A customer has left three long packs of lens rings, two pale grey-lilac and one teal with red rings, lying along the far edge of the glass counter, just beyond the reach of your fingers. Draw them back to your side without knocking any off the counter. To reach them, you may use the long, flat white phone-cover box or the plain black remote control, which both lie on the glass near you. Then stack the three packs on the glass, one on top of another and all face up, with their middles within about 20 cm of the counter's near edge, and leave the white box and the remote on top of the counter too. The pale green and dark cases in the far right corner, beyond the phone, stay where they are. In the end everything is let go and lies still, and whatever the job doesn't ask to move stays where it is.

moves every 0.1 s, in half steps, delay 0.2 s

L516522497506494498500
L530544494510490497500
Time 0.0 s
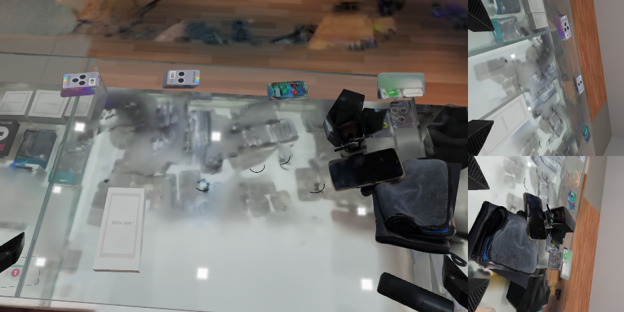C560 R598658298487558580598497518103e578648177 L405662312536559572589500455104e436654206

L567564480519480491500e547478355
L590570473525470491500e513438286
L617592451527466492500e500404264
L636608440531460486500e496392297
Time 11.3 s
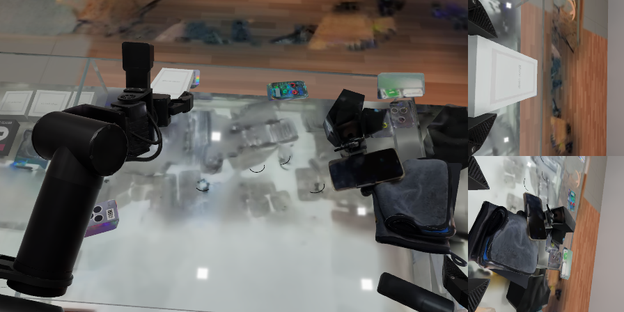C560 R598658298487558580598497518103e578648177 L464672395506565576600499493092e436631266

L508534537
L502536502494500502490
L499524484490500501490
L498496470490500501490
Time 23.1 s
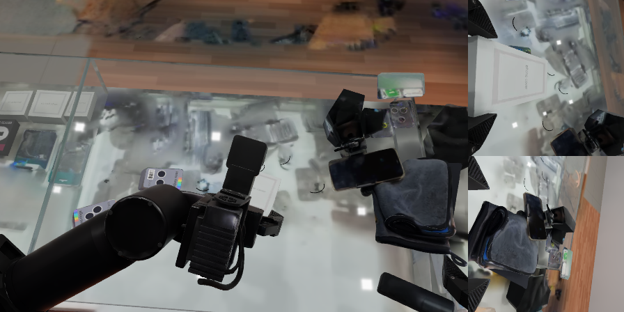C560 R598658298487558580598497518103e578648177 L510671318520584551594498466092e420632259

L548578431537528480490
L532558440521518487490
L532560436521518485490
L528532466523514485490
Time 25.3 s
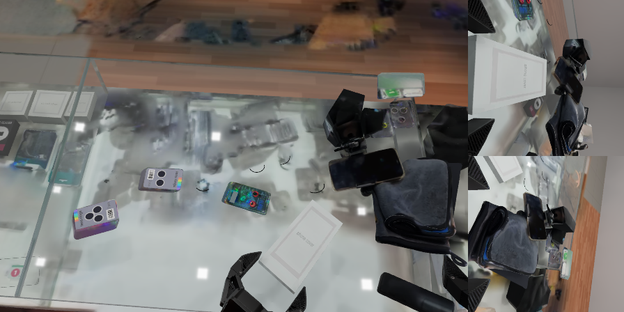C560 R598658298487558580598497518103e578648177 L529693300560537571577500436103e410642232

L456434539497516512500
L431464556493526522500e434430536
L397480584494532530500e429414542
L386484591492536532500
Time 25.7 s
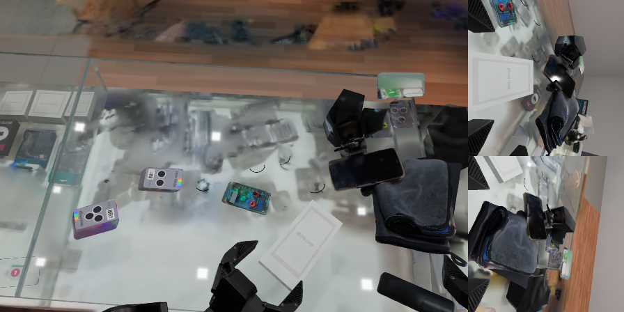C560 R598658298487558580598497518103e578648177 L520685305566548558565502424103e401631238

L376488601492536536495
L376486605494536536495
L380486605494536536493
L382492603492534536495
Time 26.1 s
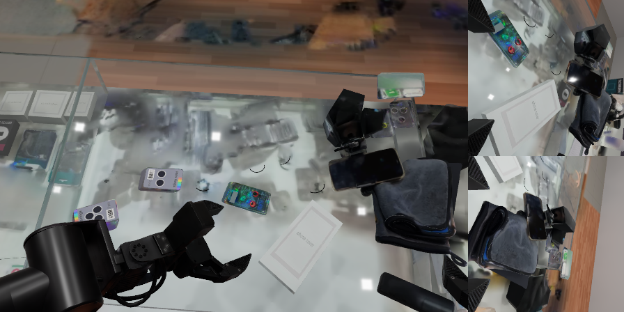C560 R598658298487558580598497518103e578648177 L501685318567565536542506409100e394618246

L386494599490534535495e526472560
L390496596490536533500e542480565
L401500588490534529500
L407506581490532529500
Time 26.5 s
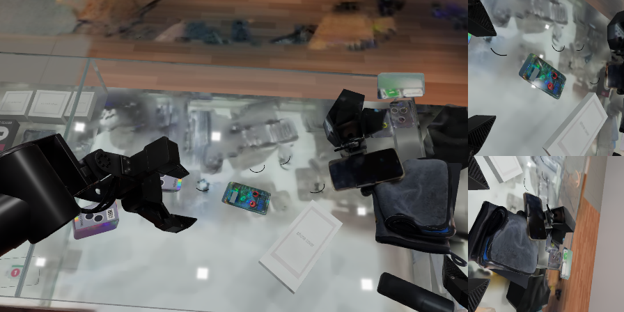C560 R598658298487558580598497518103e578648177 L477686335554583512513505401095e397610258

L432506562493522522500
L455504547497514514500
L481502523500506506500
L493500510
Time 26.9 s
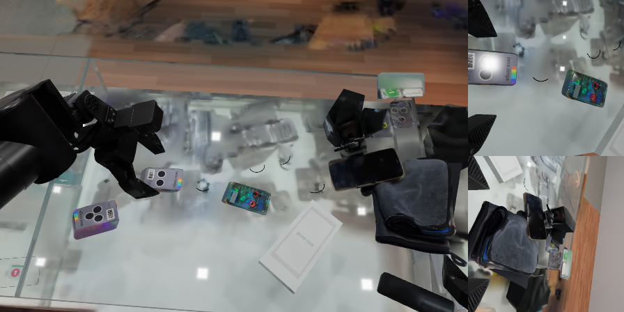C560 R598658298487558580598497518103e578648177 L462688347541591498494500400094e406607268

hold
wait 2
L502512500
L506526500
L508546496
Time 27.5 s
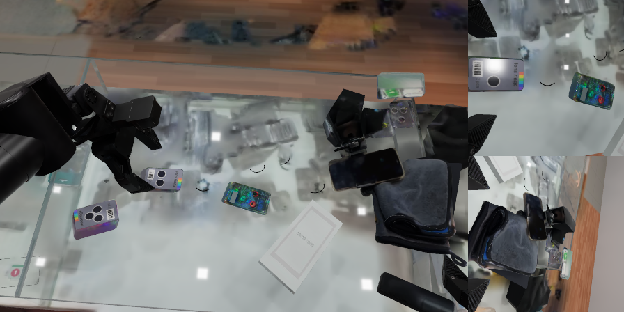C560 R598658298487558580598497518103e578648177 L461689348541591498494501400094e409608270

L508558494
L504548494
L502534494
L500516498498500502460
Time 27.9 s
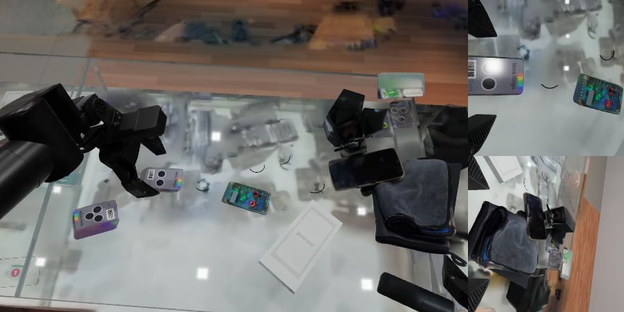C560 R598658298487558580598497518103e578648177 L463698347541591498494501400094e412610271

L500508498498502502460
L500502500500502500460
L498500500500500500460
L498500500500498500460
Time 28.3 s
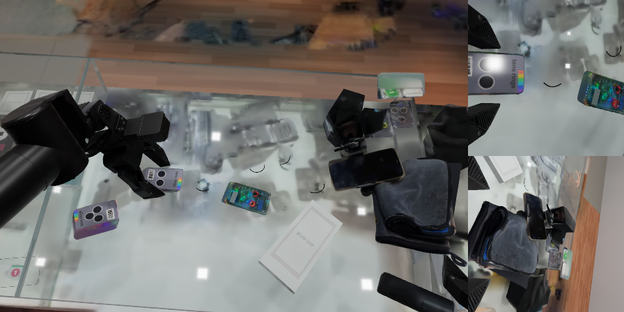C560 R598658298487558580598497518103e578648177 L463699347541591497493500400056e413611271

L498500500500498500460
L498500500500500500460
L498500500500500500460
L498484500
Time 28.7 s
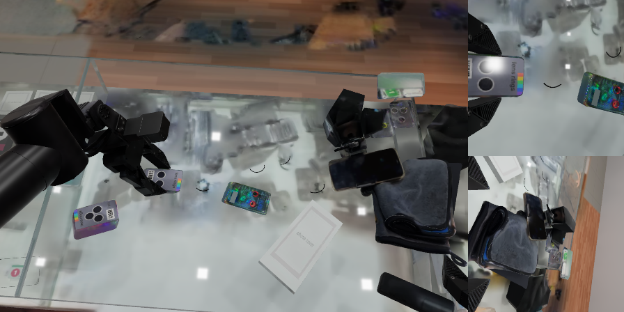C560 R598658298487558580598497518103e578648177 L463699347541591498494500400056e413611271

L500466498
L488446501500496500490
L476436505502490500490
L438458506502476500490
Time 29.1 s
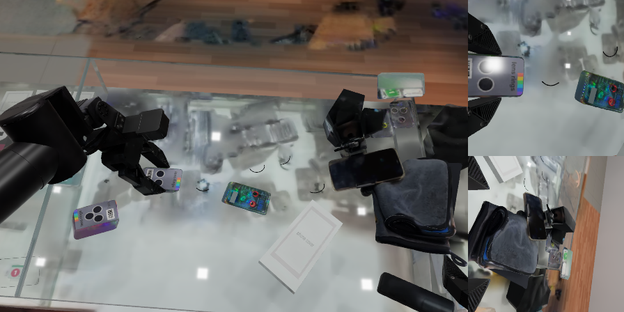C560 R598658298487558580598497518103e578648177 L463694347540591497495499400056e409610269

L409482507502464498490e446500457
L388502501500458500490e449508449
L392506496498458500490
L420504493498470500490
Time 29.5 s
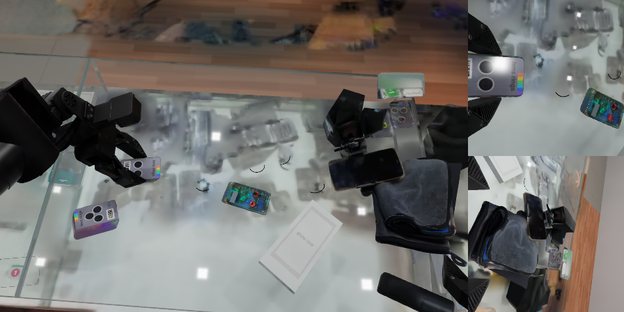C560 R598658298487558580598497518103e578648177 L444689349540591509521501402056e400607263

L444500497500480500490
L476498499500490500490
L490500497
hold
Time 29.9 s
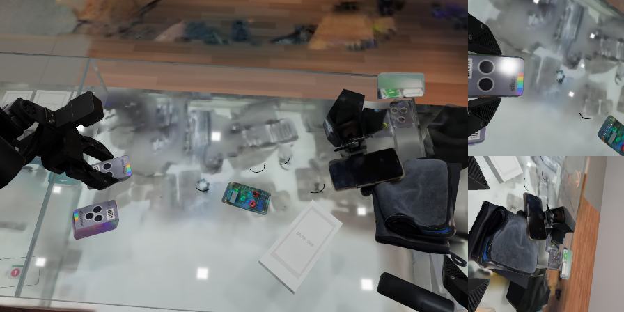C560 R598658298487558580598497518103e578648177 L435689348538591514533500406056e396607259

hold
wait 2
L495504484
L492508465
L482510431
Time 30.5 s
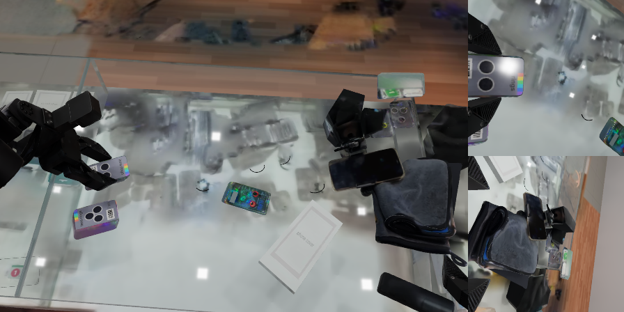C560 R598658298487558580598497518103e578648177 L435689347539591514533500406056e394606256

L476510404
L472510402
L473512414
L485520449
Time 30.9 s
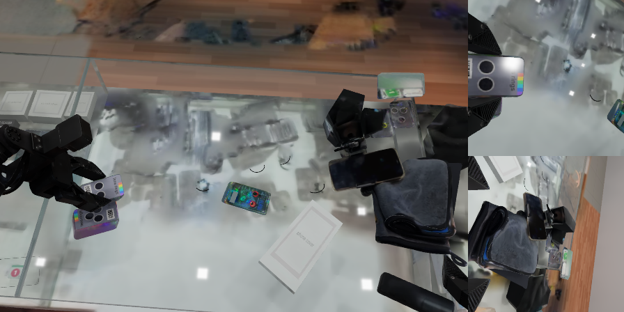C560 R598658298487558580598497518103e578648177 L432690332539591514533501406056e387603247

L491528475
L498520492
L498510494
hold
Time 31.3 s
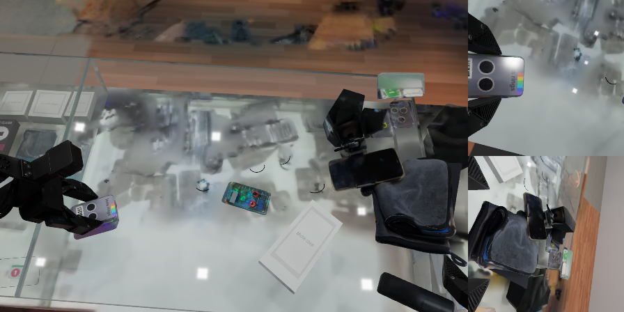C560 R598658298487558580598497518103e578648177 L430694325538591514533500406056e383601241

hold
hold
L500500500500500500528
L500500500500500500528
L500482500500500500526
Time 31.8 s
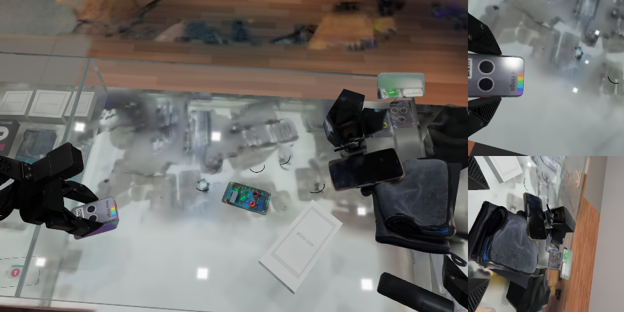C560 R598658298487558580598497518103e578648177 L430694325538591514533500406057e383601241

L500462500500500500512
L508436504502502500500
L516422507502504500500
L551444513502512500500
